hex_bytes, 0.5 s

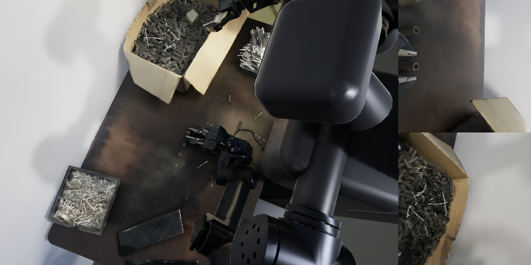R 14 686 565, -80 59 9, 10 -2 99, 107. L -25 930 233, -84 42 35, 37 -2 93, 26. Camera 953, 0 97 25, 100 0 0

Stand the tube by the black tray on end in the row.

7497A281879370E97062C8397FC767800800800BF9
